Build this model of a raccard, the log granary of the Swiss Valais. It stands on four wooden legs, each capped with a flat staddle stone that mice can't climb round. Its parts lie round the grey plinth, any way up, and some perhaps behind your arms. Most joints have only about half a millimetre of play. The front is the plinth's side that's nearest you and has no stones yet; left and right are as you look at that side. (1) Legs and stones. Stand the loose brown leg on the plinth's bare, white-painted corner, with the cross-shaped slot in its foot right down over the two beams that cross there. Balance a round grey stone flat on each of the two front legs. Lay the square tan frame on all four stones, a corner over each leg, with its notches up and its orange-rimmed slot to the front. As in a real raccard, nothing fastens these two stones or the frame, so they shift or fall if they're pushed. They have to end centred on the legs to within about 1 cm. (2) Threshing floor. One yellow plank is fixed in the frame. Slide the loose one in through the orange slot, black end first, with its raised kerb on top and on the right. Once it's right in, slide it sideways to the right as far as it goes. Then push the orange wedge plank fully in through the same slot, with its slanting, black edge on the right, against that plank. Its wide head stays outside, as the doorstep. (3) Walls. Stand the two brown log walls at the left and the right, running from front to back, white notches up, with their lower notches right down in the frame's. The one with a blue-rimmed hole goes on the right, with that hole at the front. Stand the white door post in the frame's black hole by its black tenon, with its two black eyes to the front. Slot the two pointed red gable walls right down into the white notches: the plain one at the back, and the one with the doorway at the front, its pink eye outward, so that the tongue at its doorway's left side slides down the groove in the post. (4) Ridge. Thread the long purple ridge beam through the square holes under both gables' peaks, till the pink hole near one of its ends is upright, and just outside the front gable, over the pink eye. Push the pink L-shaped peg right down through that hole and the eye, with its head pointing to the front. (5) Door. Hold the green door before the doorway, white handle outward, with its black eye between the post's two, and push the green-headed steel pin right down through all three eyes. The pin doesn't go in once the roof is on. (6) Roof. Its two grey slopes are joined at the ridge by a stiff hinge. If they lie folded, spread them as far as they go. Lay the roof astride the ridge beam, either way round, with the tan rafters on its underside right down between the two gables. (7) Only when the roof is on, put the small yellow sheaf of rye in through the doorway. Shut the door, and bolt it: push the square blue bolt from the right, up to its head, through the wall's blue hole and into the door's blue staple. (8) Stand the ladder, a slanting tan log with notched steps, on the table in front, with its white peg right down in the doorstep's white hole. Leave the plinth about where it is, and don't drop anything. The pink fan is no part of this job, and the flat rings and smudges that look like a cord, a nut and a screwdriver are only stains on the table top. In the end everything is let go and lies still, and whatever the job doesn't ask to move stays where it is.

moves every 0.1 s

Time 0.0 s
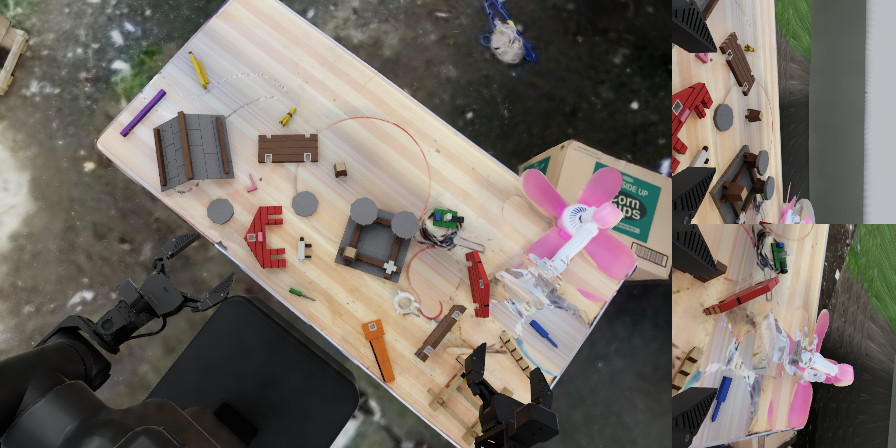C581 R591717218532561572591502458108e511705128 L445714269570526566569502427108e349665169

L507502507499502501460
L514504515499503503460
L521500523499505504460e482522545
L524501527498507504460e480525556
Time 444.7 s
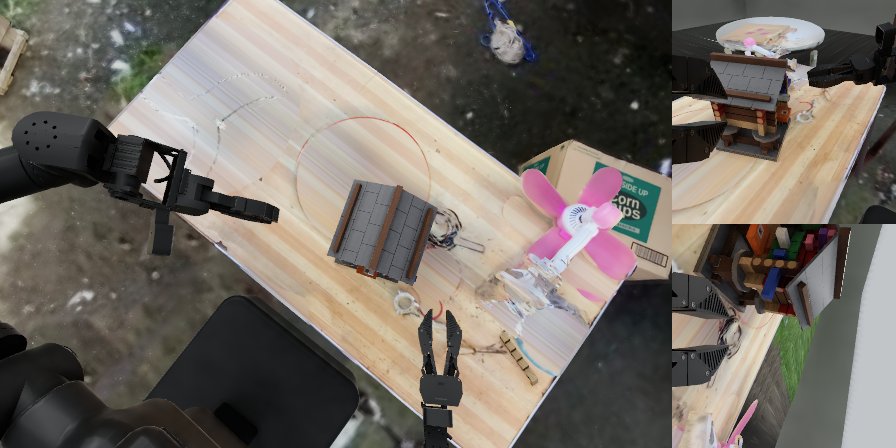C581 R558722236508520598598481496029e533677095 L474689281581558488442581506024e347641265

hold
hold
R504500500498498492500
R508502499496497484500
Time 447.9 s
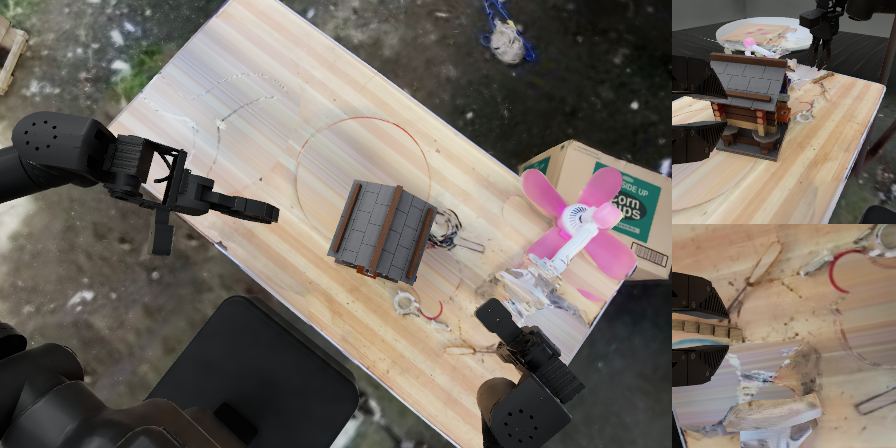C581 R599729219516599500577488563029e561666138 L474689281581558488442581506024e347641265

R515496493491513507500
R512501495492512506500e507484526
R508501496495508504500e507483518
R507501499498503501500
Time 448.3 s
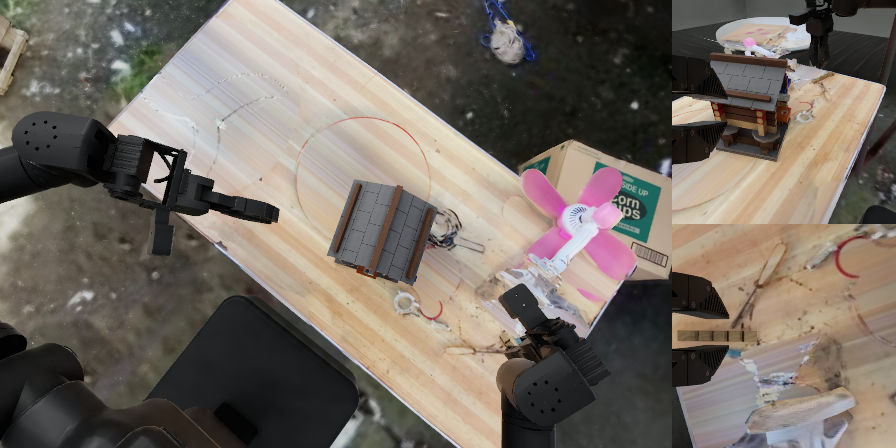C581 R602730216507599489585500552029e563662147 L474689281581558488442581506024e347641265

R504505500
R501507500
R500508499e503492500
R499508499e504490500
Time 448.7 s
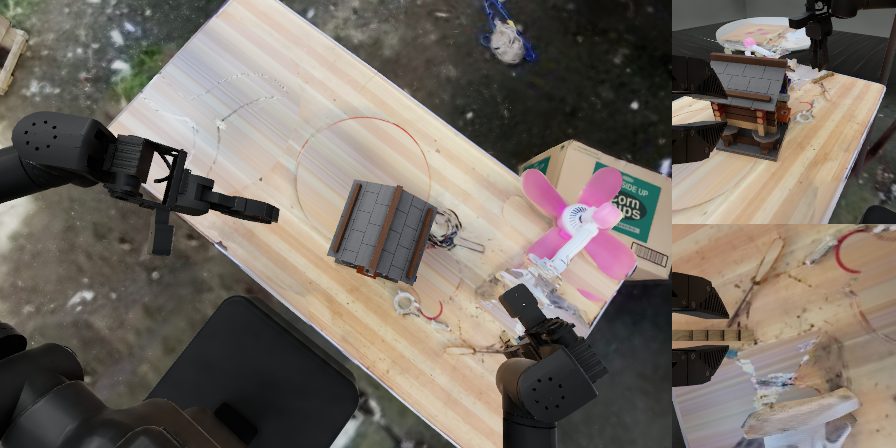C581 R602733216506599489586501552029e563661147 L474689281581558488442581506024e347641265

R503504498
R501502500
hold
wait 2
R505507494499500499500
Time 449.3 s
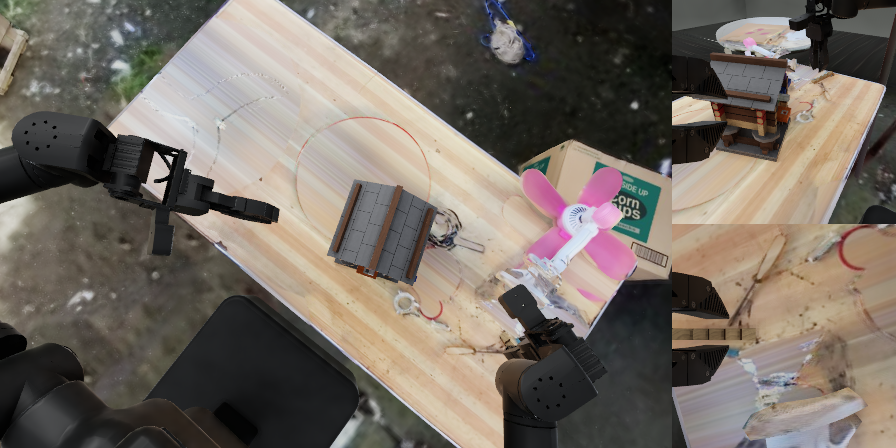C581 R603734216507599489585500552029e564660147 L474689281581558488442581506024e347641265

R509513488
R506511489
R504511494499500500500
R502513498e501498502
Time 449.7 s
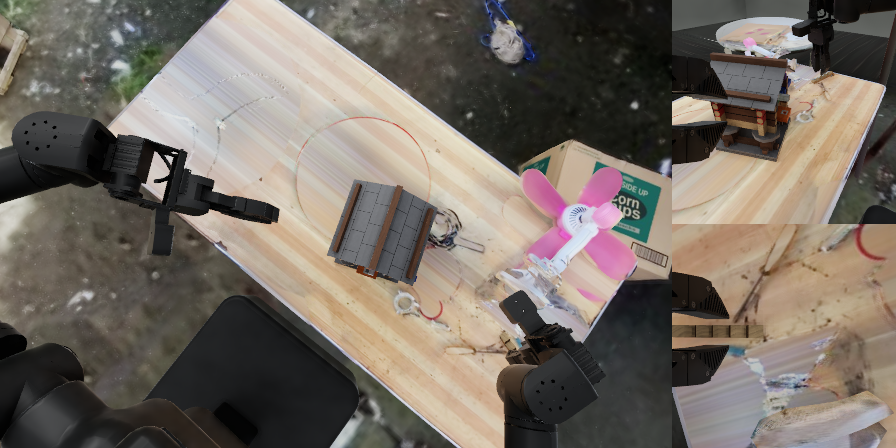C581 R605739213508599488585500552029e564661146 L474689281581558488442581506024e347641265

R500514497e501498502
R503509496498500499500
R503506497
R501506500
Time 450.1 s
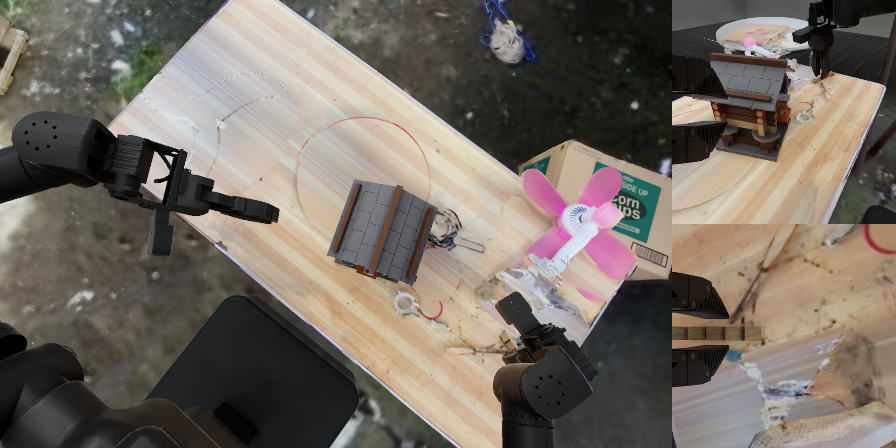C581 R606743211508599486585500552029e564661146 L474689281581558488442581506024e347641265

R502506500
R500508499
R500508499
R500506500
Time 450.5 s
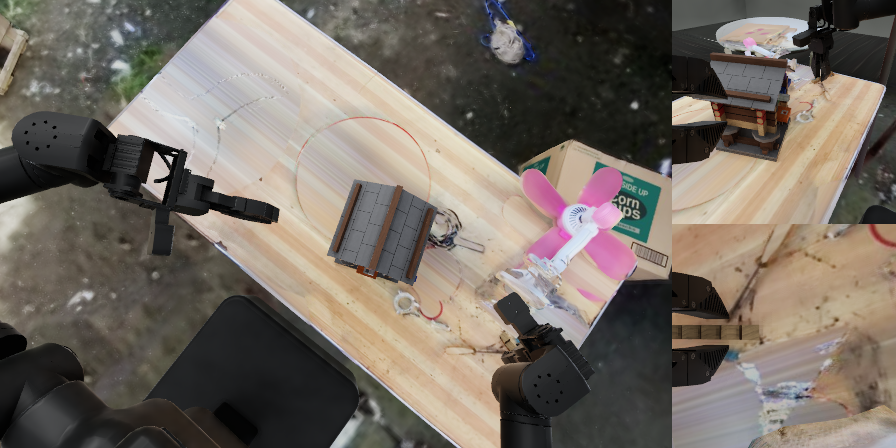C581 R606746211509599486585500552029e563662147 L474689281581558488442581506024e347641265

R500502500
hold
R500500501501500500471
R500500501501500500471
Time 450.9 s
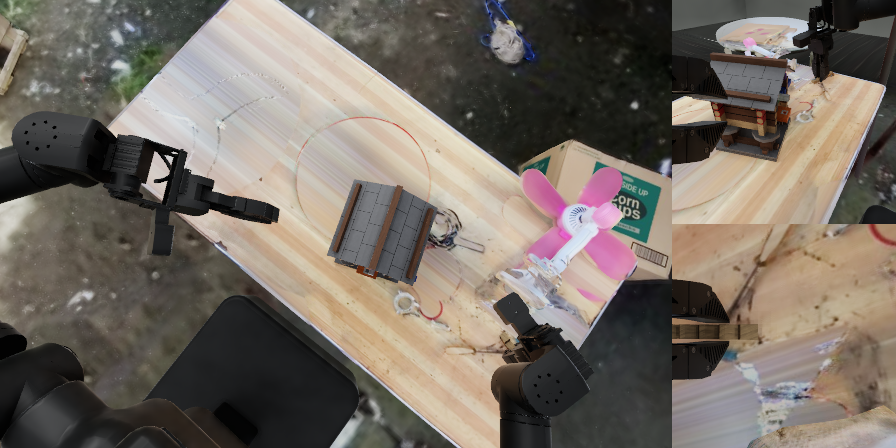C581 R606746211509599486585500552018e563662147 L474689281581558488442581506024e347641265

R500500500500500500480
R500500499500500500485
R500500500500500500485
R500500500500500500485
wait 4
R500490500
R500480500
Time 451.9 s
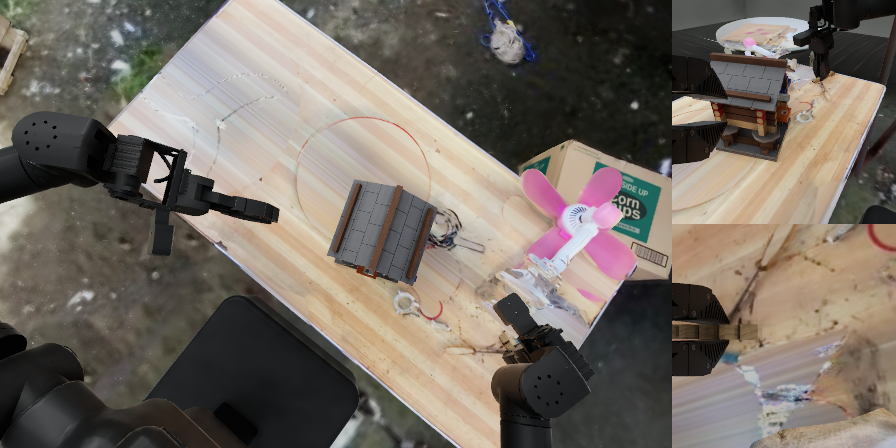C581 R606744211508599486585501552016e563662146 L474689281581558488442581506024e347641265

R491476504501494496490
R480479507501488493490
R469489509501483492490
R467496508500482492490
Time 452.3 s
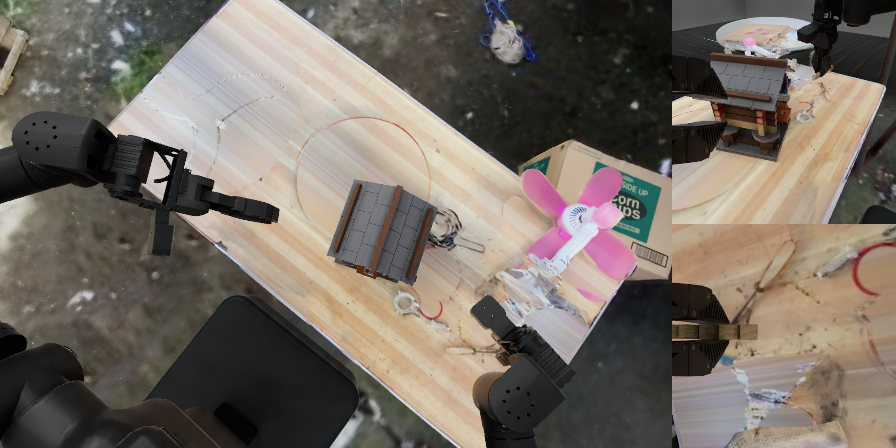C581 R599737214519598490577492564016e564659141 L474689281581558488442581506024e347641265

R466500507500482492490
R468500507501483492490
R470500505500483492490
R471500505500483492490e501496495
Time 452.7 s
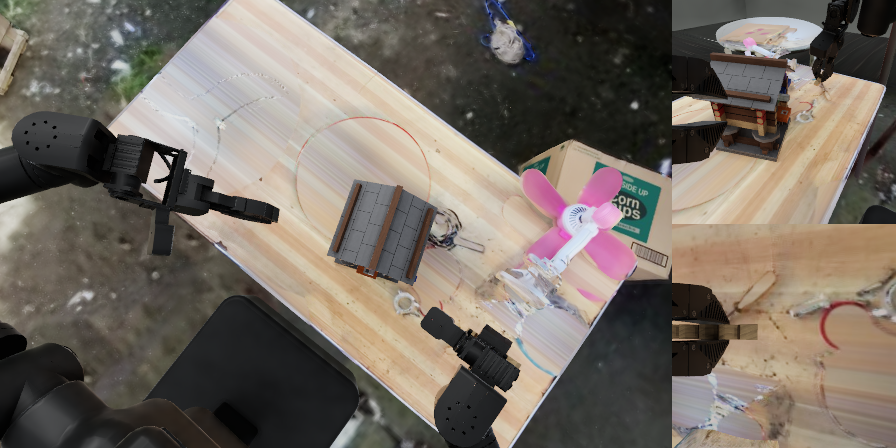C581 R585736217534594498554482582016e564660137 L474689281581558488442581506024e347641265

R472501506500483492490
R474499507501482491490
R474499506501482491490
R474500505500483492490
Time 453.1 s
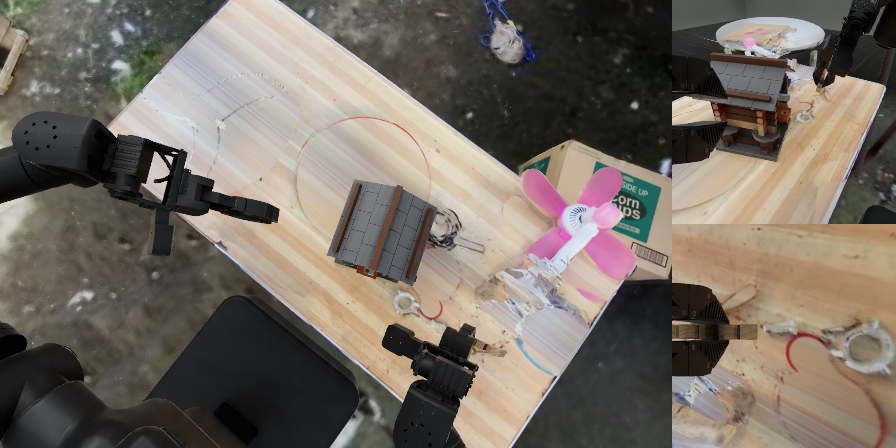C581 R576735220544589509532475592016e564659136 L474689281581558488442581506024e347641265

R474501505500483492490
R475500506501483492490
R475501505500483492490
R475501504500483491490
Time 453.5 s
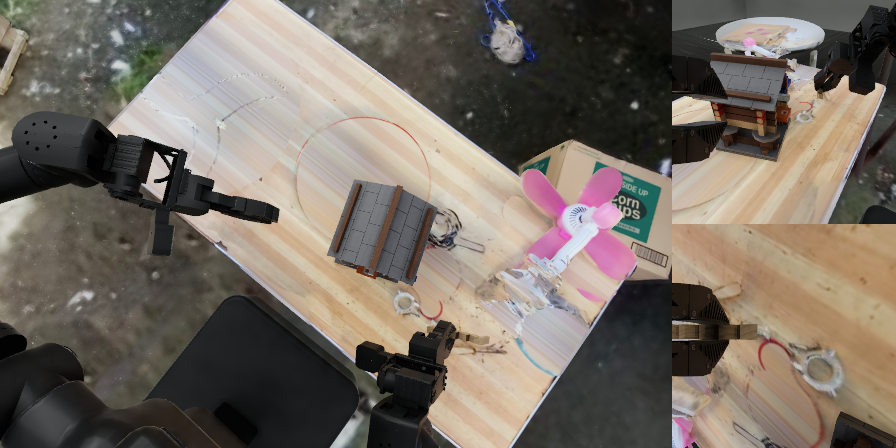C581 R566734224553582524501471596016e564661134 L474689281581558488442581506024e347641265

R474502504500483492490
R473503504500483492490
R475501505500483492490
R474502505500483492490
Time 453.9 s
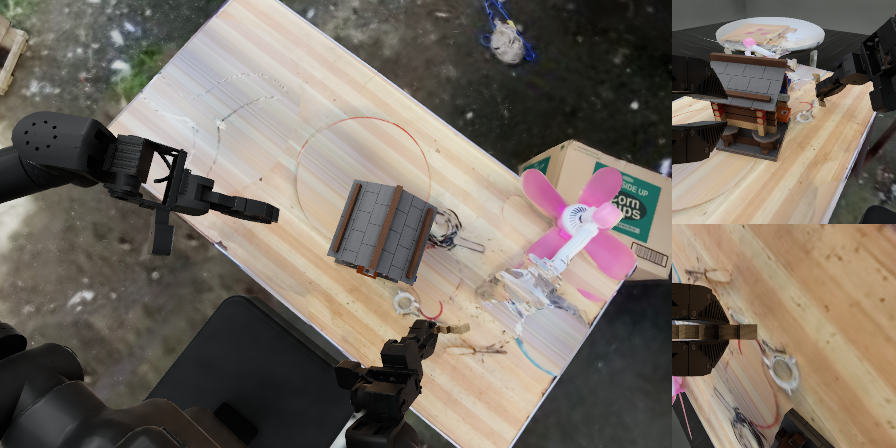C581 R556734226555574538474472592016e563662133 L474689281581558488442581506024e347641265

R475500506500483492490
R473502505500482492490
R474500506501483491490
R475501505500483491490
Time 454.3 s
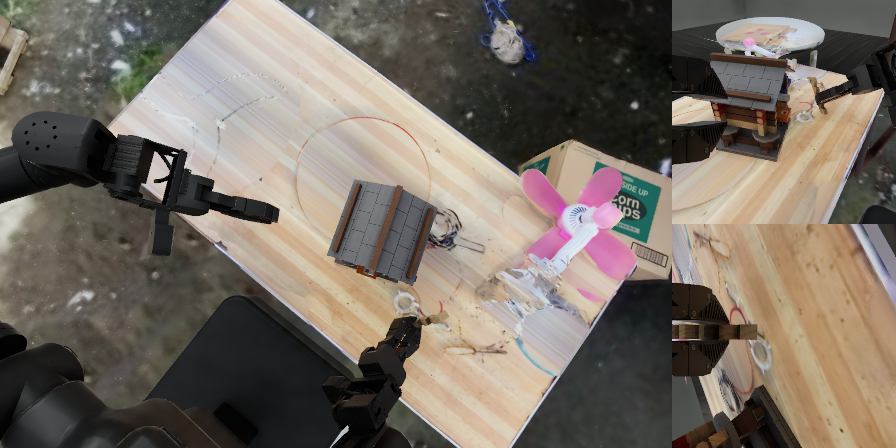C581 R547734229554567551451475584016e563663133 L474689281581558488442581506024e347641265

R473502506500483492490
R474500506501483492490
R472499508501483491490
R472499508500483491490
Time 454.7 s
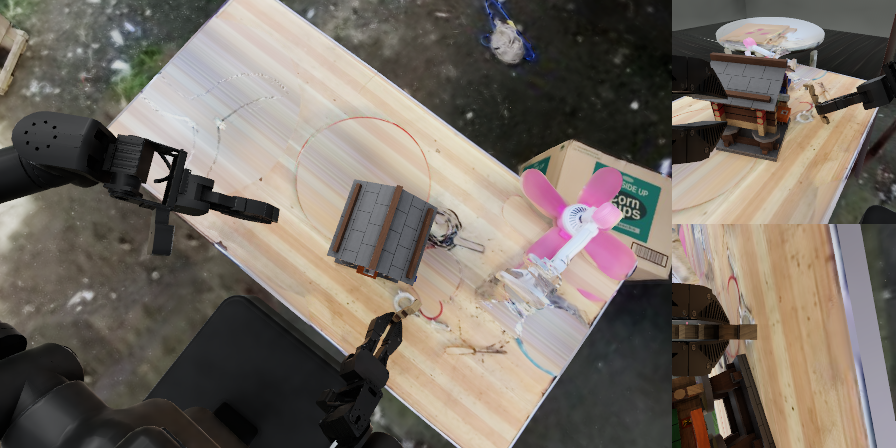C581 R534734232546560566427484566016e562664134 L474689281581558488442581506024e347641265

R471499509500483492490
R471498509501483491490e498504503
R468498511501483491490e497507505
R469500510501485493490
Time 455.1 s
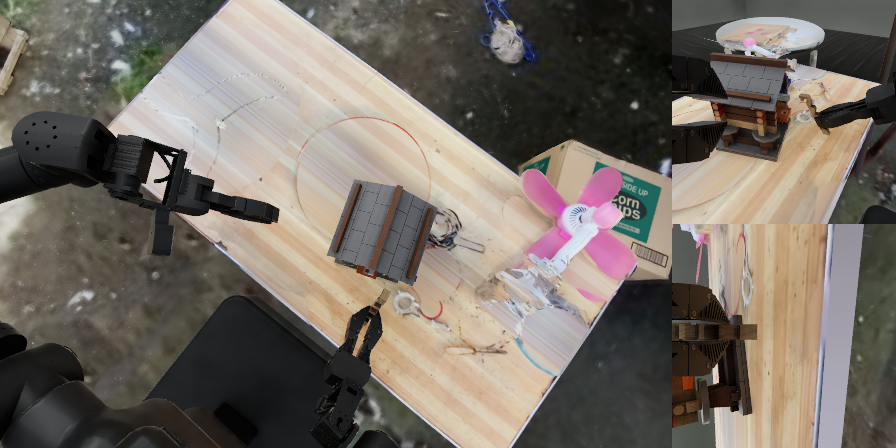C581 R521733236536553577411494546016e562665136 L474689281581558488442581506024e347641265

R479499508501490496490
R488501510500493496490
R492500515501494496490
R494500516501494497490
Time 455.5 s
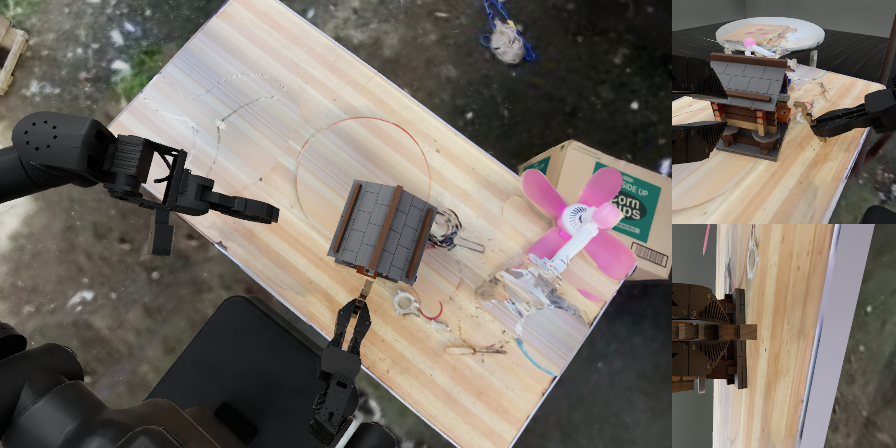C581 R515734240530552580407498536016e561666140 L474689281581558488442581506024e347641265

R496500513501495497490
R501499511
R502499509
R503499509
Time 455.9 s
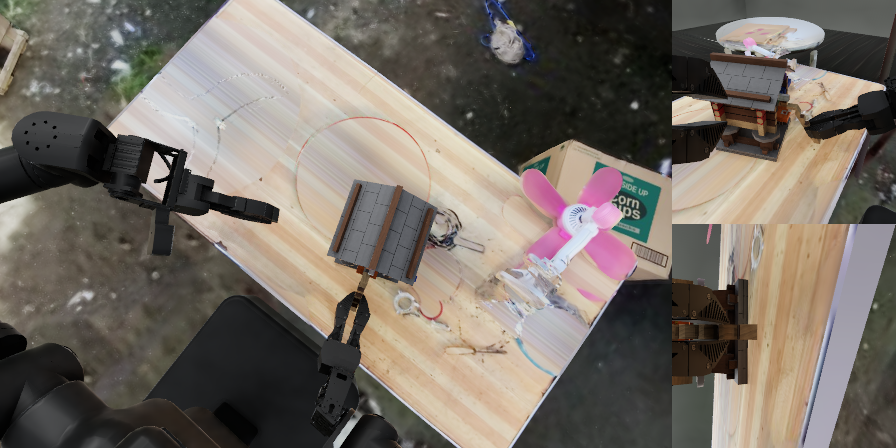C581 R515734244528551582406500533016e561666142 L474689281581558488442581506024e347641265

R503500508
R504500508
R503500508
R502499506
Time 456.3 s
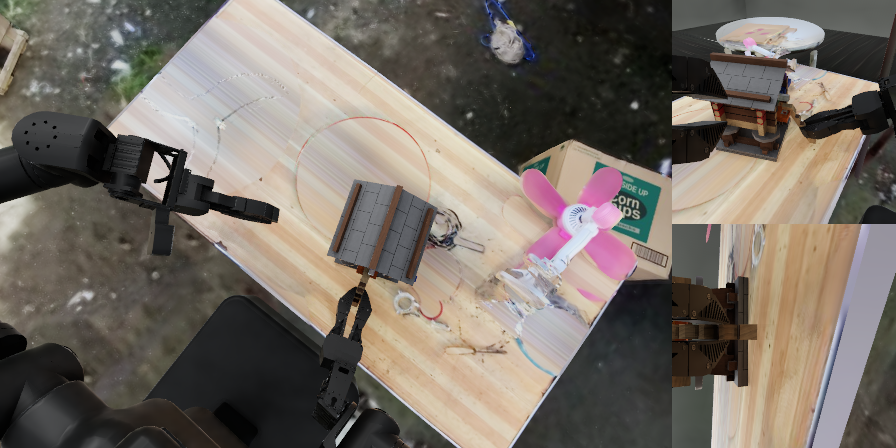C581 R516735247528550582406500533016e561666144 L474689281581558488442581506024e347641265

R501498503
R501499502
R501499501
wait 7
R500501501
R500503502501502500490
R500504502
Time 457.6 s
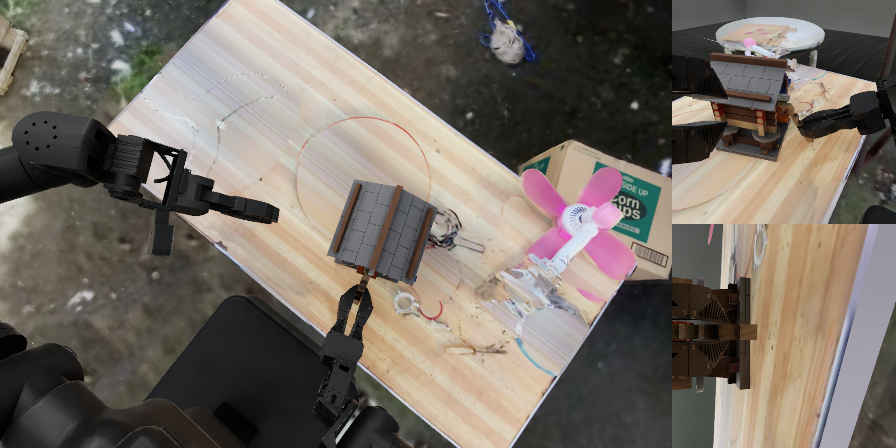C581 R517735248529549582406500534016e561667145 L474689281581558488442581506024e347641265

R498505500
R499505499
R499506499
R500500500
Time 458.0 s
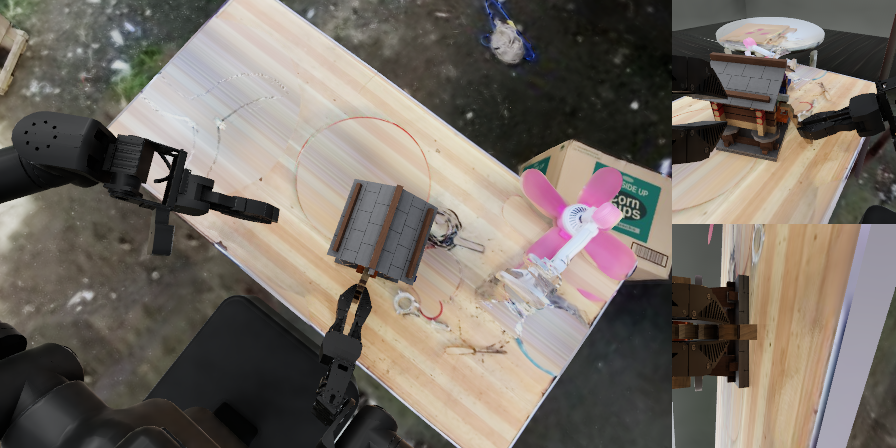C581 R516735248529549582406499534016e561668145 L474689281581558488442581506024e347641265

R500500500
hold
hold
hold
R500498500
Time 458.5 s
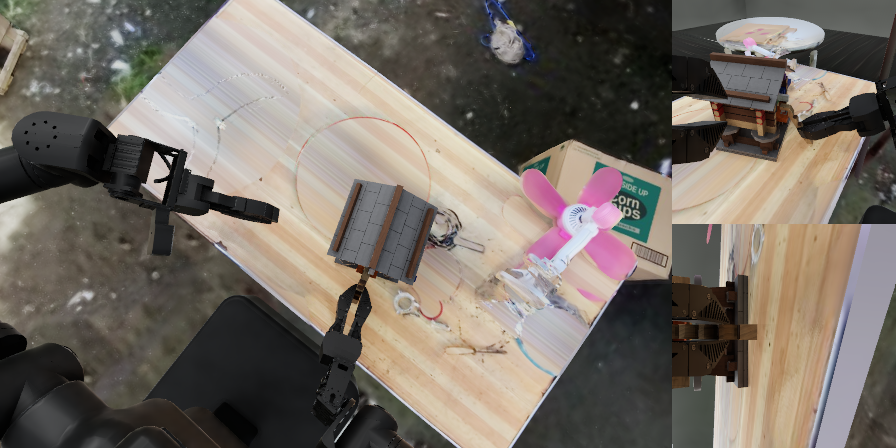C581 R516736248529550582406499534016e561667145 L474689281581558488442581506024e347641265

R500497500
R500495500
R501496499
R500497500
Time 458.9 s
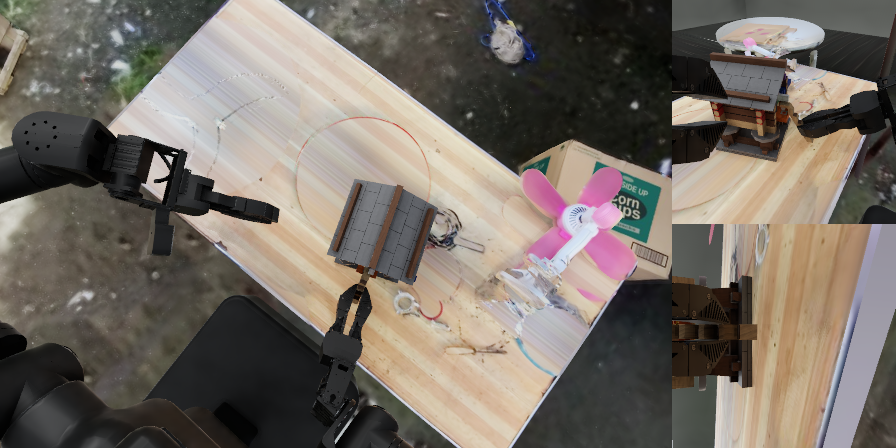C581 R516734248530549582406499534016e561667145 L474689281581558488442581506024e347641265

hold
hold
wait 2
R500501499501501499490
R500502499
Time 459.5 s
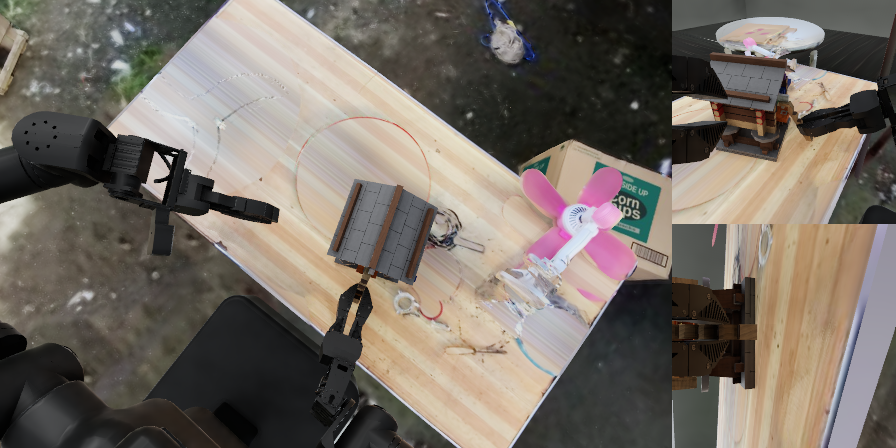C581 R517733248531548582406500535016e561667145 L474689281581558488442581506024e347641265

R499506498
R500507499
R499507499
R499506499
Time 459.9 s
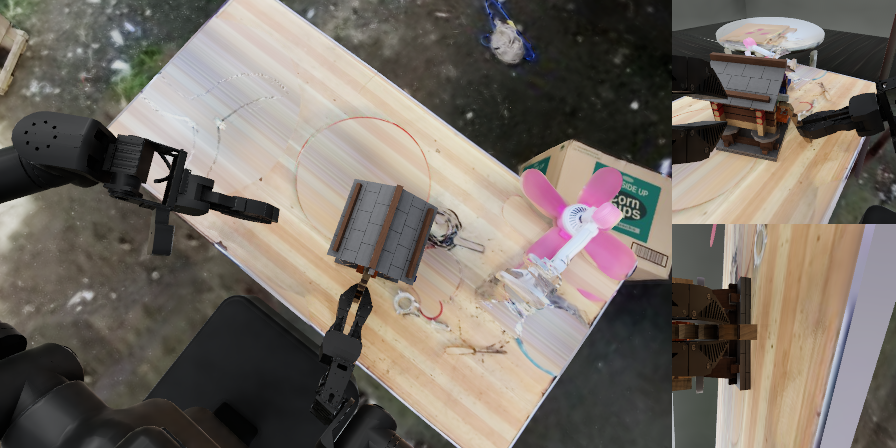C581 R517735248531548582406500535016e560668145 L474689281581558488442581506024e347641265

R499506498
R499507498
R499509498
R499510498
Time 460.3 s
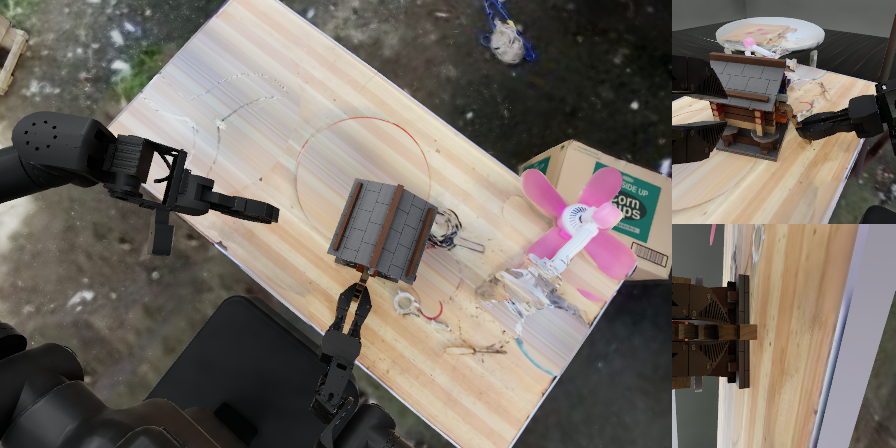C581 R516736249531547582406499535016e560669146 L474689281581558488442581506024e347641265

R500500500500500500490
R500500500
hold
hold
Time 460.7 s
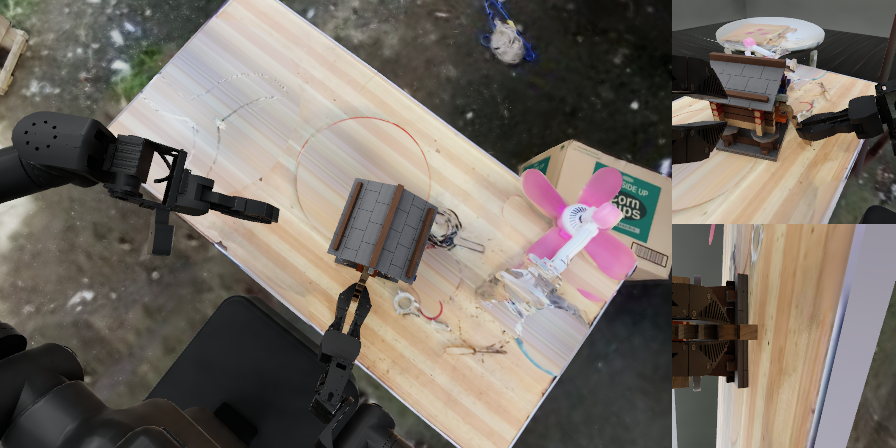C581 R516736249531548582406500535016e560669146 L474689281581558488442581506024e347641265

hold
R501499500
R500497500
R500495500
R501495500
R502497500
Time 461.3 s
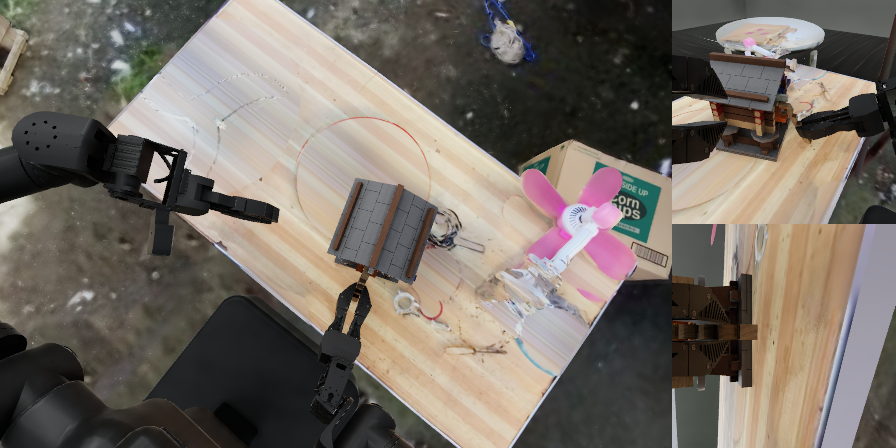C581 R516735249531548582406499535016e560668146 L474689281581558488442581506024e347641265

hold
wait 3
R500500499499501500490
R499500498498501500490
R498500499497501500490
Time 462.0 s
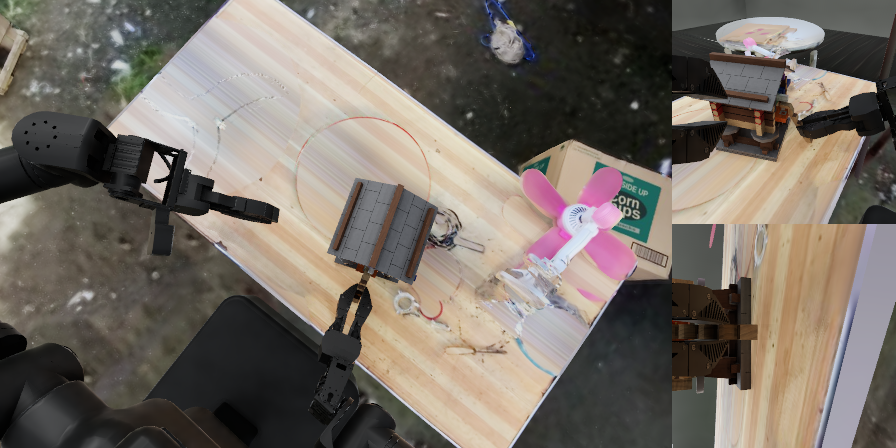C581 R517735248532550581407501537016e560668146 L474689281581558488442581506024e347641265

R499500500497501500490
R499501501
R499503501
R499504500
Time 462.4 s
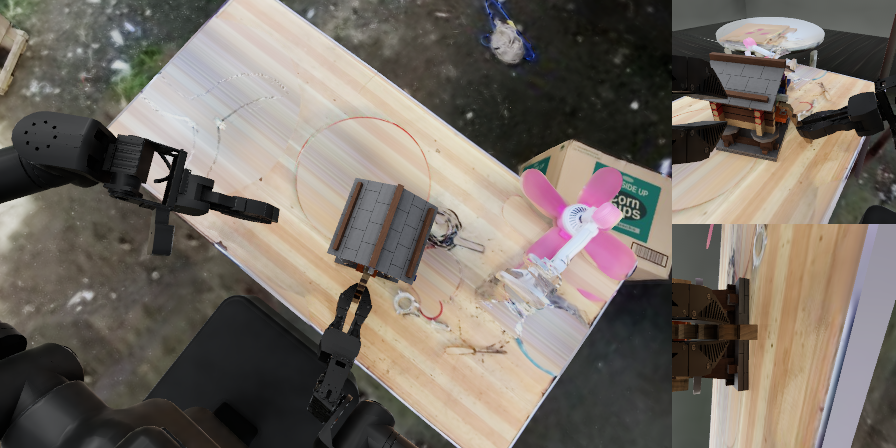C581 R517735248533551580407501537016e560668147 L474689281581558488442581506024e347641265

R499505499
R499505500
R499507500
R499508499
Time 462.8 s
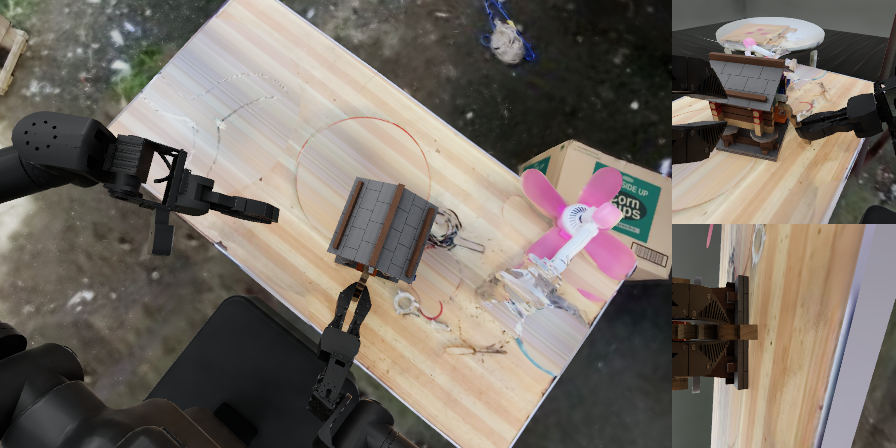C581 R516736249532550580407501537016e560669147 L474689281581558488442581506024e347641265

R500509498
R499508498
R500508498
R500508497
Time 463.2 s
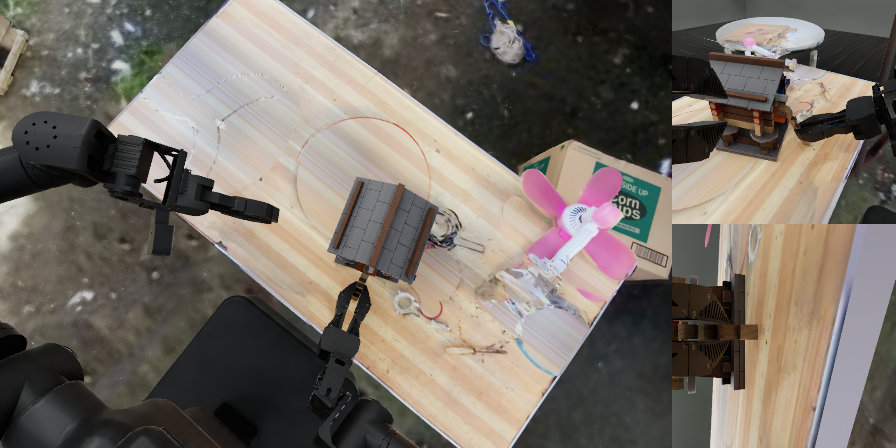C581 R516737249532550580407501537016e559669148 L474689281581558488442581506024e347641265

R500507497
R500507496
R500505497
R500505497
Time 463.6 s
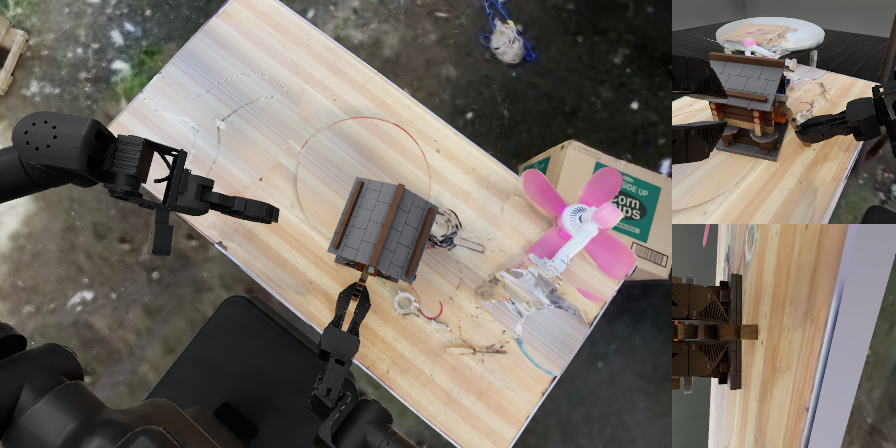C581 R516738249532550580407501537016e559670148 L474689281581558488442581506024e347641265

R500504498
R500503498
R500503498
R500503498
R500503498
R500503498
R500503498
R500503498
R500503498
R500502498
R500501499498501500490
R500500499497501501490
R500499499497500501490
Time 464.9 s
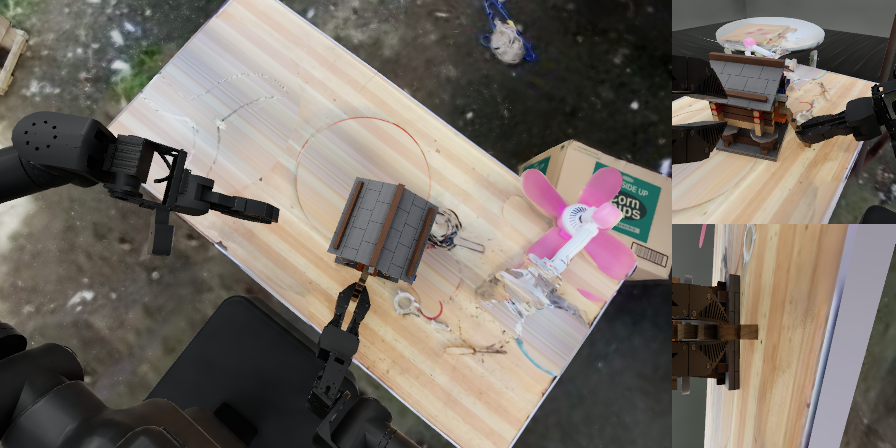C581 R516738249533553578407501538016e559669148 L474689281581558488442581506024e347641265

R501500500
R501501501
R501502501
R501503501
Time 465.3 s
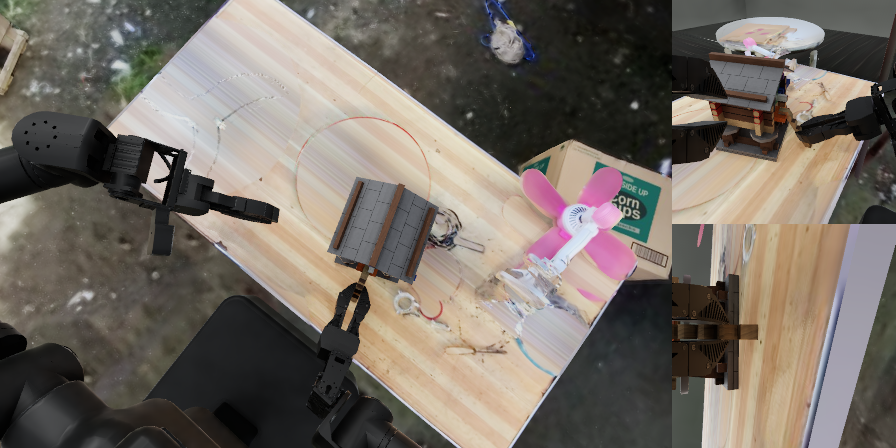C581 R516738249532553578407501538016e560669148 L474689281581558488442581506024e347641265

R501503500
R500500500
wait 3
L504507500505504497500
L507513500511508494500
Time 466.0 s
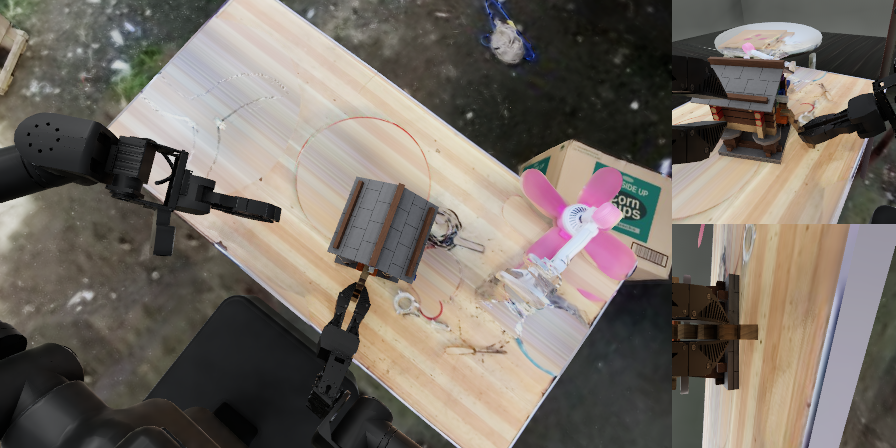C581 R516738249532553578407501538016e559669149 L475690281582556489446583514024e347641266

L506518498513509494500
L506517497514509494500
L506516496514510494500
L506515495514510493500
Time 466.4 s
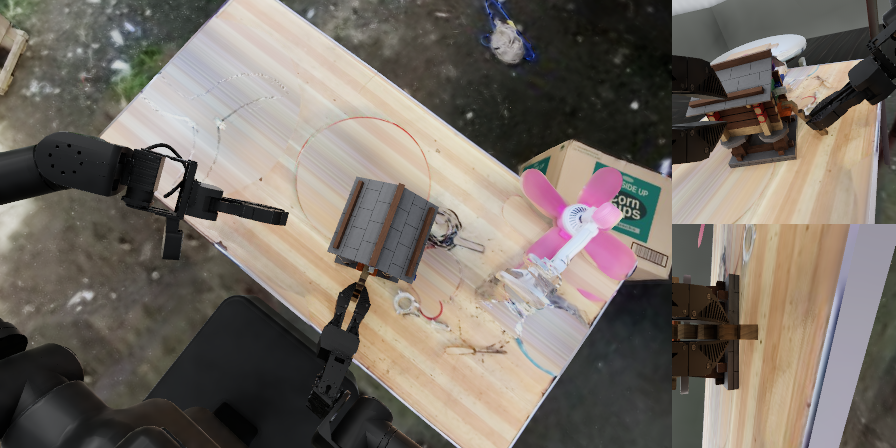C581 R516738249532553578407501538016e559669149 L477695281586550489456582536024e349641267

L506515496514510493500
L506514496513510494500
L505513496514510494500
L505513496514510494500
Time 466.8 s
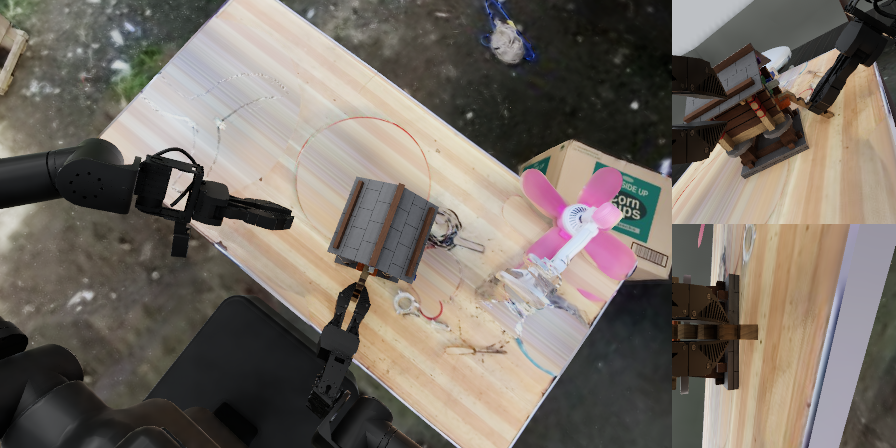C581 R516738249532553578407501538016e559669149 L480700281589544488472575560024e350641268

L505513495513510493500
L505513496514510493500
L504514496514509494500
L505513495514509494500
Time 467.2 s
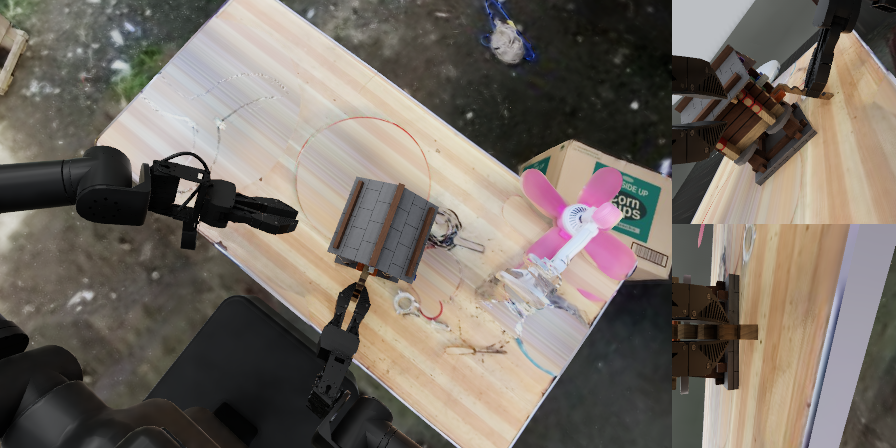C581 R516738249532553578407501538016e559669149 L483705281592537484491559580024e351641270

L505514495513510494500
L505515496513510493500
L504516498514509493500
L503516497514509494500
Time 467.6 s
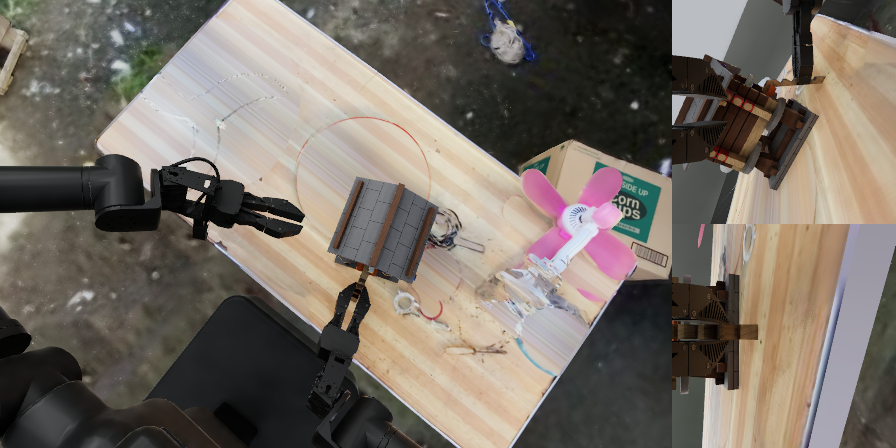C581 R516738249532553578407501538016e559669149 L485709280593531478509539592024e355642273

L504516497514510494500
L505516498514510494500
L505518498514509494500
L506519498514509494500
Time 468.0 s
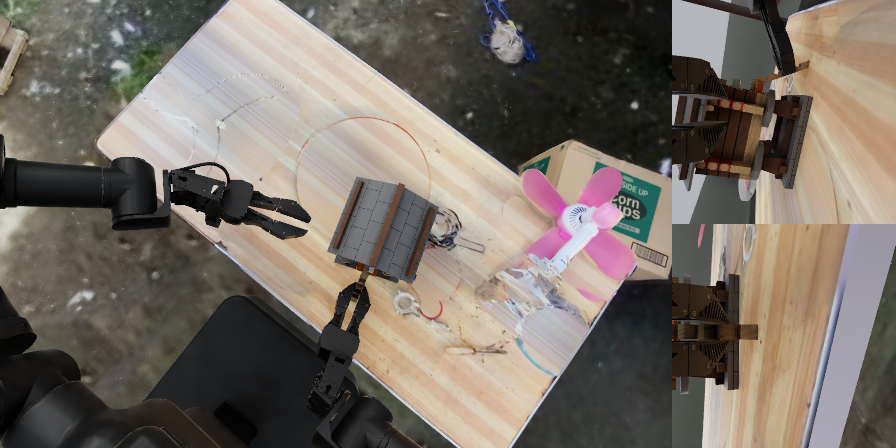C581 R516738249532553578407501538016e559669149 L488714280592527471526516595024e362643278

L507519497513509495500
L508516497511508495500
L507512497508505496500
L506509498504502499500
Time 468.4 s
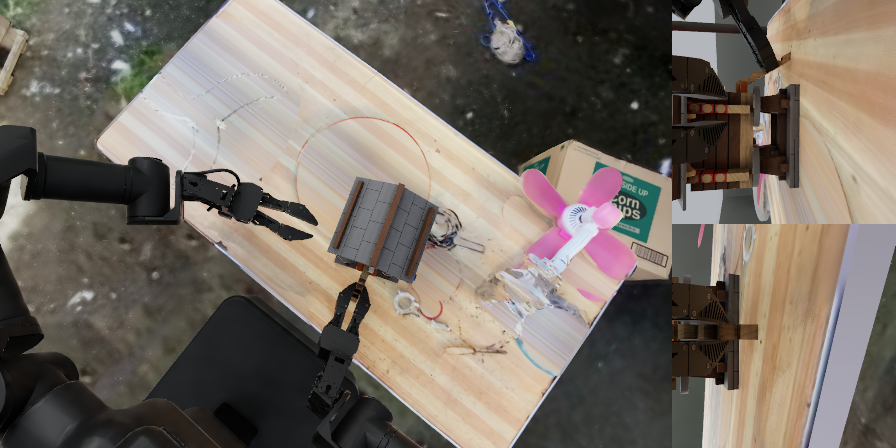C581 R516738249532553578407501538016e559669149 L491719279591525466535500594024e370645282

L507505497
L508503497
L507503497
L507503497
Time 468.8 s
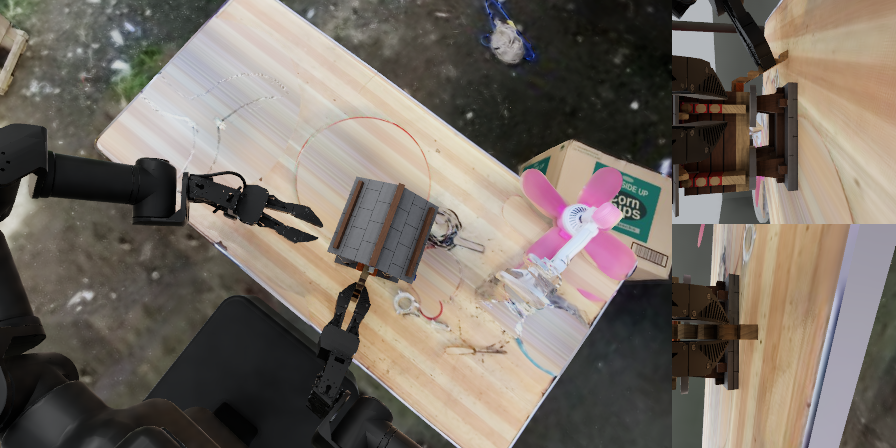C581 R516738249532553578407501538016e559669149 L494720278590526466535499594024e372646283

L507503497
L504502498
L502501499
hold
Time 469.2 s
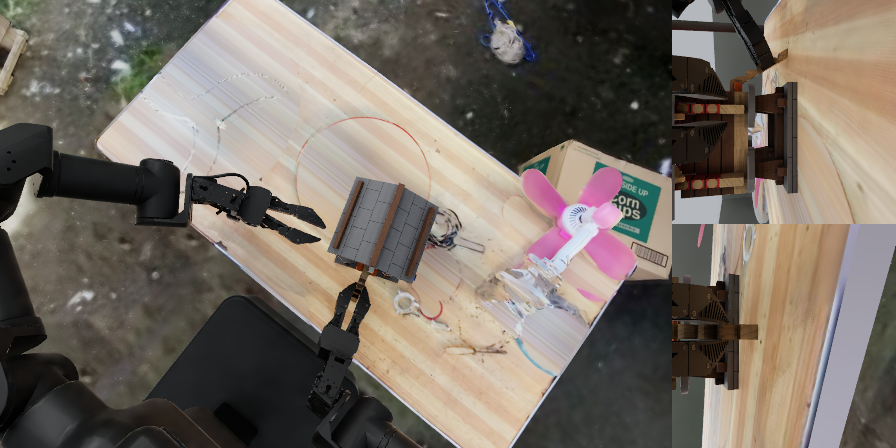C581 R516738249532553578407501538016e559669149 L495721277590526466535500594024e374646283

hold
L510502496
L518504492
L513502492
L509504495
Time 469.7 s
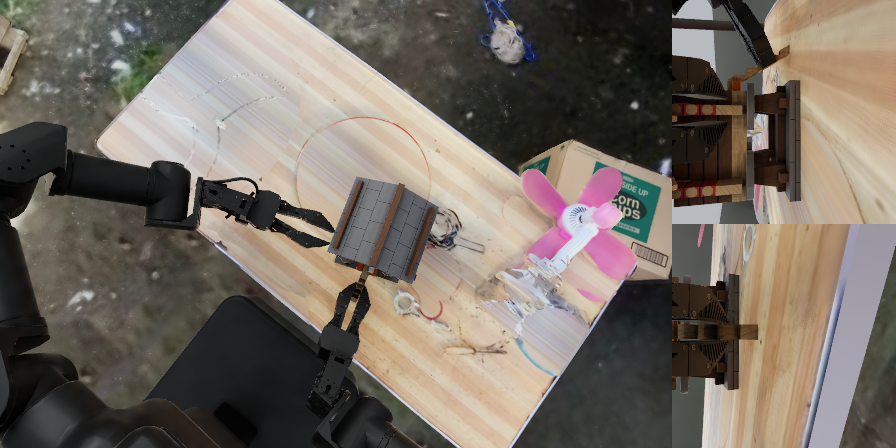C581 R516738249532553578407501538016e559669149 L500721275590526466535499594024e378647285

L511505496
L512504494
L510503496
L507503497
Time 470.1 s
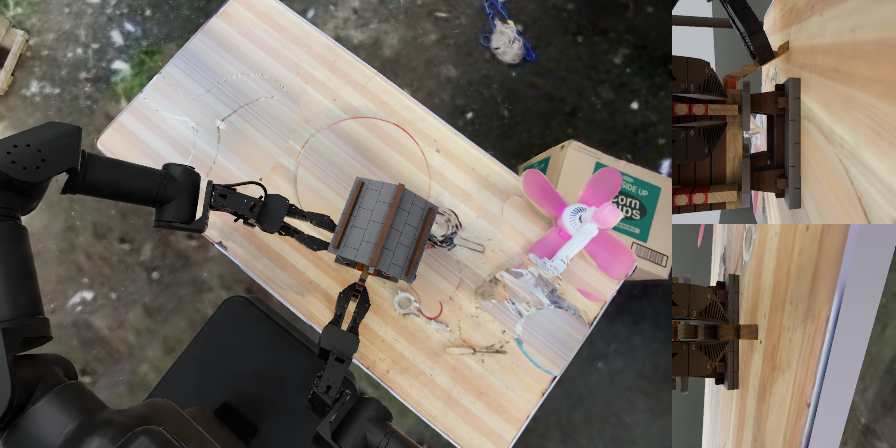C581 R516738249532553578407501538016e559669149 L504722274590526466535499594024e382648286

L506503497
L506503497
L506502497
L506503497
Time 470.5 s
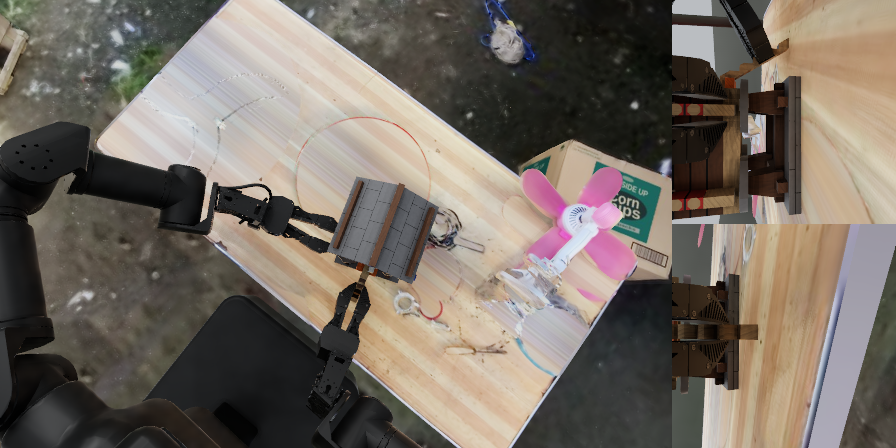C581 R516738249532553578407501538016e559669149 L507723272590526466535499594024e384649286

L505503498
L503502499
L501501500
L500500500500501500476
